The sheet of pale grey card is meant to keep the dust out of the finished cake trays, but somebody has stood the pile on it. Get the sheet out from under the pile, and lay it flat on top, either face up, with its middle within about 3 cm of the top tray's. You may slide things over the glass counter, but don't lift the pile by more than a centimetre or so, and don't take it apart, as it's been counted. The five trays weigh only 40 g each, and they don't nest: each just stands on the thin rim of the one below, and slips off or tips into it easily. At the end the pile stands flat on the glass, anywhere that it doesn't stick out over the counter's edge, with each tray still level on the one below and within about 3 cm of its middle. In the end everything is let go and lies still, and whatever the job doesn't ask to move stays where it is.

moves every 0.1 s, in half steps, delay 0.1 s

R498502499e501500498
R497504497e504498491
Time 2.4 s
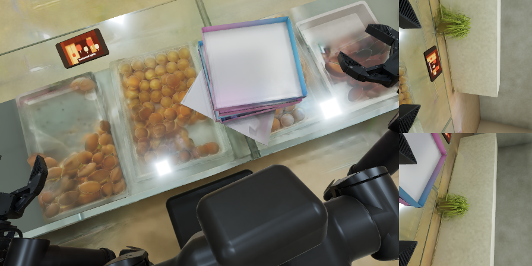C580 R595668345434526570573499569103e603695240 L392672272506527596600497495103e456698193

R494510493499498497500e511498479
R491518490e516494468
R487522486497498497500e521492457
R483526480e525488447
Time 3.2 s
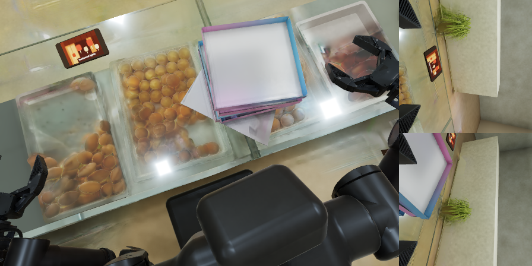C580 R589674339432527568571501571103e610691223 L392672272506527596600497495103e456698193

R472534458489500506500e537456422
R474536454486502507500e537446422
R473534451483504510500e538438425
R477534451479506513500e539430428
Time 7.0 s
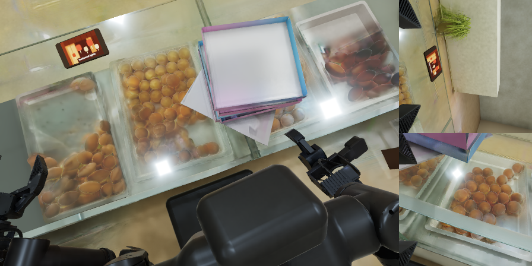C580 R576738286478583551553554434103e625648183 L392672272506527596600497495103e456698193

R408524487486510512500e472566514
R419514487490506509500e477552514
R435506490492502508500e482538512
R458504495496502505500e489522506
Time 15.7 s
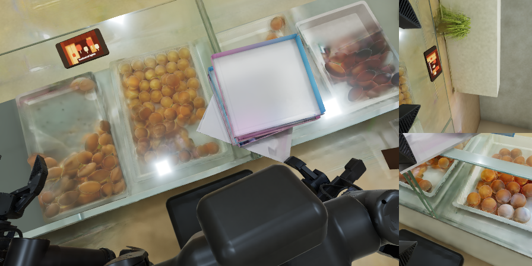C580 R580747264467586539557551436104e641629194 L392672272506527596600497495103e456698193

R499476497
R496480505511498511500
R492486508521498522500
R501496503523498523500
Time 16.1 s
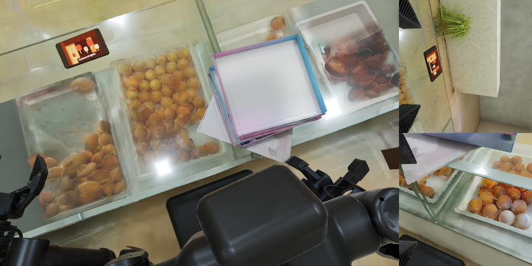C580 R578742264461581543554558440104e641625194 L392672272506527596600497495103e456698193

R499496502523498523500
R497496503523498523500
R495494507523498523500
R495496507523498523500
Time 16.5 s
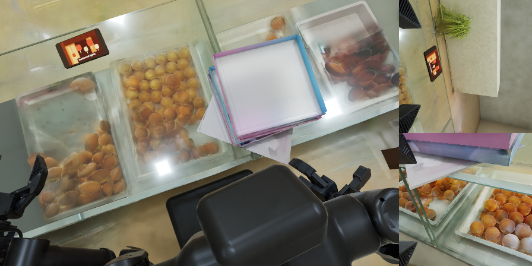C580 R577740266447564556543577453104e641627193 L392672272506527596600497495103e456698193

R492494508525498524500
R492494509524498525500
R492496509524498525500
R493496510525498524500
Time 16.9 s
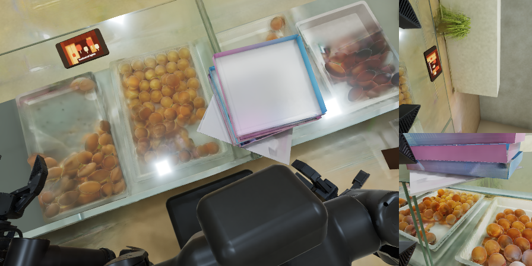C580 R576738267436542565528591469104e640635194 L392672272506527596600497495103e456698193

R491494511525498524500
R491494511524498525500
R491494511524498525500
R490494513525498524500
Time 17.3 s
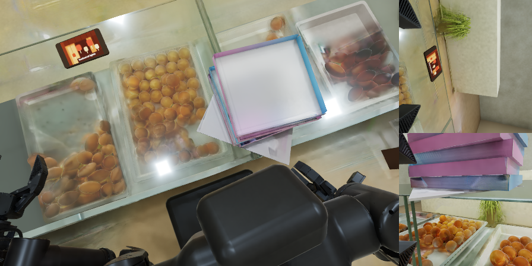C580 R574736269430517569510599487104e638646195 L392672272506527596600497495103e456698193

R490492513525498524500
R493498510513500514500
R496502505
hold
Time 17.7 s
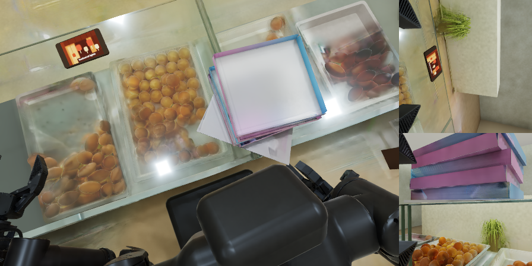C580 R573735271428499570498600499104e635656198 L392672272506527596600497495103e456698193

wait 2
L502500505e499500502
L510502517500504500500e498500506
L521502537500510500500e493500510
L532504557500514500500e490498518
L546504572498518499500e489498521
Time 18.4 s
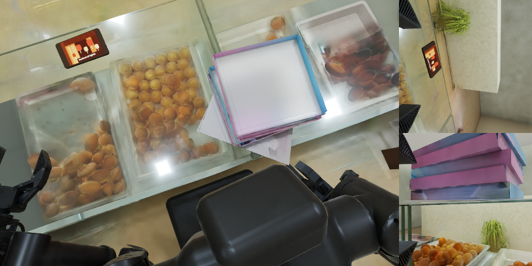C580 R573735271428499570498600499104e635656198 L395673278510527596599497490103e455698195

L560506584498522499500e485498524
L573506594498524499500e486496529
L590510601496528500500e486496533
L604512603495532502500e483494536
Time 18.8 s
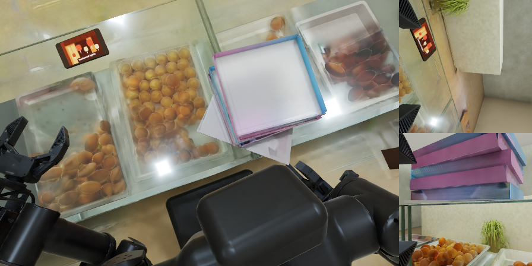C580 R573735271428499570497600499104e635656198 L409675295525528592597496475103e453697200

L618516600494534504500e484494537
L629522594493534506500e487494536
L642530586491534507500e487492536
L651538573489536511500e487492536
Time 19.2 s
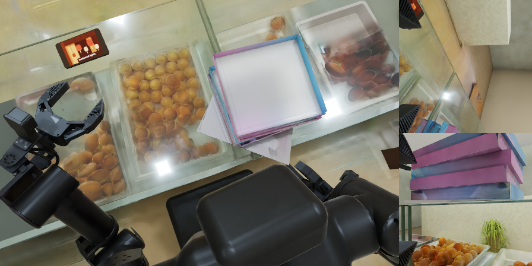C580 R573735271428499570497600499104e635656198 L434679315545534583588497453103e450696207

L658544558488536512500e487490536
L658552543486536513500e486490533
L656562527484536517500e486488533
L649570513485534520500e489490530
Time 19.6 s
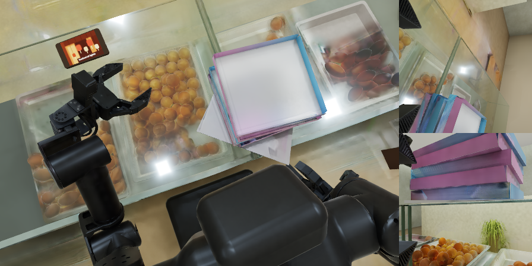C580 R573735271428499570497600499104e635656198 L466689326561546565574498432103e448694213

L640576497487532521500e492490525
L627582482487530521500e491490520
L613586470487528521500e490490519
L598586463487526521500e490490518
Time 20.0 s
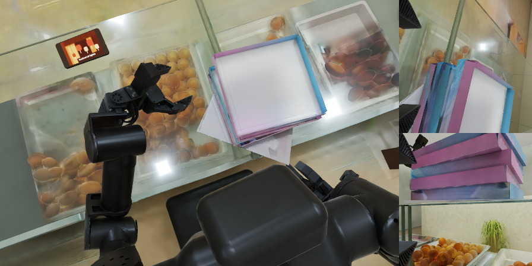C580 R573735271428499570497600499104e635656198 L494705325565560546557500418103e446692218

L582584456487526521500e493492517
L564580456490522519500e492492514
L551572457492518518500e492494509
L540562458493516517500e492494508
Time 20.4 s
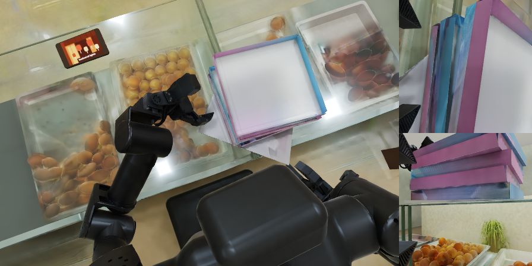C580 R573735271428499570497600499104e635656198 L510722316563572529542500409103e445691221

L527550466495512513500e494494508
L515538476496508509500e496496505
L506524485498506506500e497498503
L502510494e499498502
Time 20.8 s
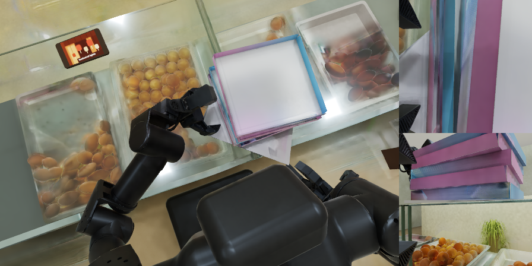C580 R573735271428499570497600499104e635656198 L515731309559578522535500406103e444690222

hold
hold
hold
hold
R496500505500500500486 L503502503
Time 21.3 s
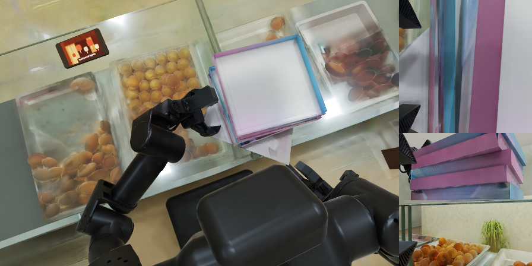C580 R573735271428499570497600499104e635656198 L516732309558578521534500406103e444690222

R491498507500500500486 L507504503
R490498509500500500468 L512504503
R489498511500500500475 L514504504
R491498511501500498464 L514502504
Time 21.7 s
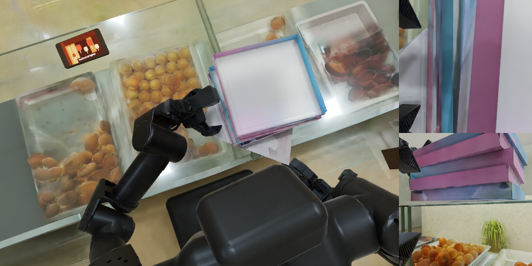C580 R571734271428499570497600499080e635656197 L517733309558579521534500406103e444690223

R491498511501500498475 L512502503499502502500
R492498509500500500465 L510502502
R494498508502500501475 L510502502
R494498508500500500465 L508502501
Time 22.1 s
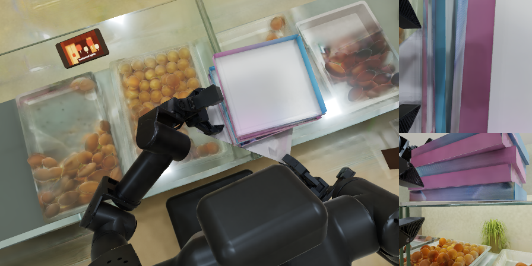C580 R570734273428499569498600499040e635656197 L519734310558579521534500406103e446690225

R495500507500500500475 L506500502
R498500504500500500475
R499500502501500498485
R501500503501500498495
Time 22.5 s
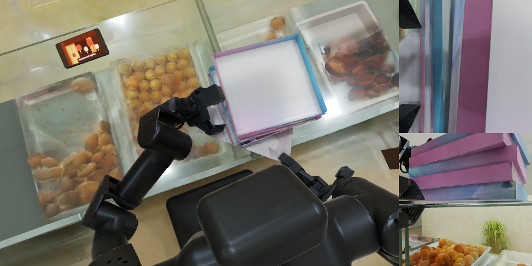C580 R569734273428499569498600499005e634657198 L519734310558579520533500406103e446690225

R501500503
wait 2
R497500501 L502500501
R494500499500498500497 L506502502
R488500497500496500497 L507502503
R483500495500494500497 L508500501
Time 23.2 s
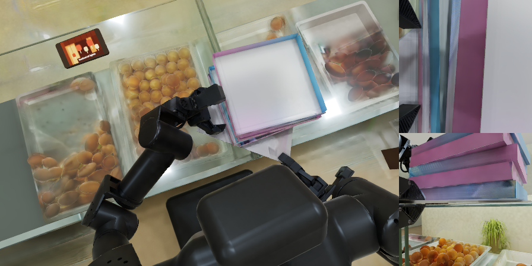C580 R569734273428499569498600499004e634657198 L520734311558579521533500406103e447690226

R476500490500492500497 L512500503
R474500489501492503497 L513500505e498494510
R472500488501492503497 L513500505e497494512
R473498491500490500497 L508500506
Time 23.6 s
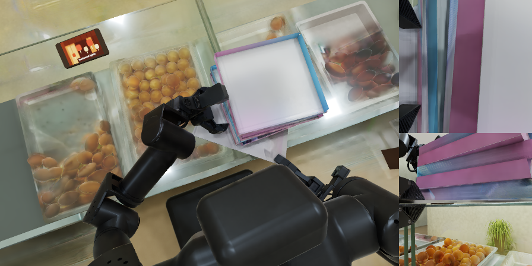C580 R565734272425499566498600499004e635658198 L522734311558579521534500406103e448690227

R473498491500492500497 L511502505
R474498489500492500497 L514500504
R474498489499492502497 L514500504
R473498491499492502497 L513500505
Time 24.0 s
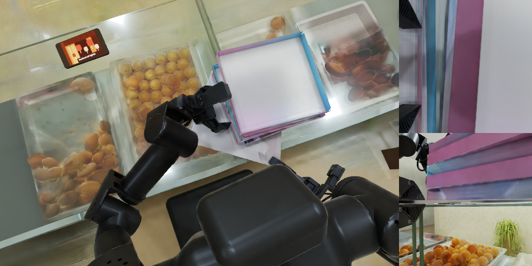C580 R560734270421499562498600499004e635658199 L524734312558579521534500406103e449690229

R473500491502492501497 L513500505
R474498489502492501497 L513500505
R475498492500492500497 L513500505
R473498491500492500497 L513500505e497492512
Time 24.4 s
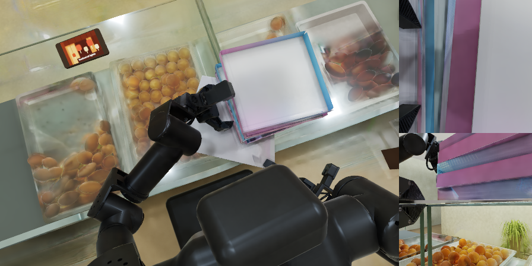C580 R555734268418499558498600499004e635659200 L527735313558579521534500406103e450690230

R473498491499492502497 L513500505e495492513
R474498489499492502497 L508500506
R474498489502490501497 L509502504
R474498489502492501497 L514500504
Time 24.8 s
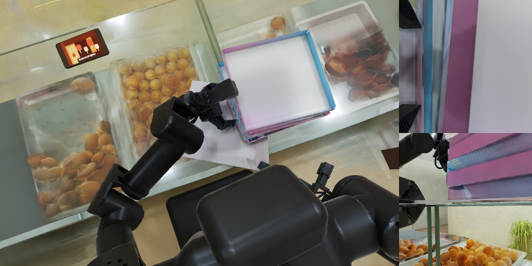C580 R551734266415499553498600499004e635660201 L529735315557579521534500406103e451689232

R475498492500492500497 L514500504
R473498491499492502497 L513500505
R473498491500492500497 L513502505
R477498492500492500497 L511500505e497492512
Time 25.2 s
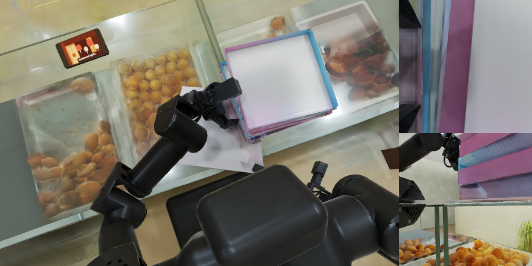C580 R546734264413499548498600499004e635661202 L531735316558579521534500406104e452689234

R485498494 L508500501e491492511
R485498494502496501497 L503500503
R482498492502494501497 L505502504
R483498495 L507500503
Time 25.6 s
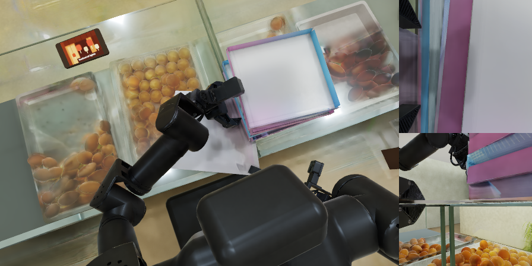C580 R543734262411499545498600499004e635662203 L533735316558579521534500406104e452688235

R488498497 L506498502
R490498498499496502497 L506500502
R488498497 L506500502
R488498497500496500497 L506500501e492492508
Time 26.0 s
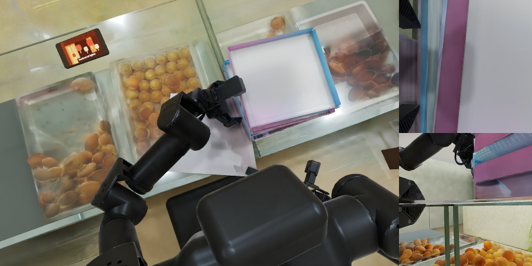C580 R541734261410499543498600498004e634663203 L534735317558579521534500406104e453687236

R486498496 L506500501e492492509
R489498495 L499500502
R491498496502496501497 L501500503
R491498496 L504502502
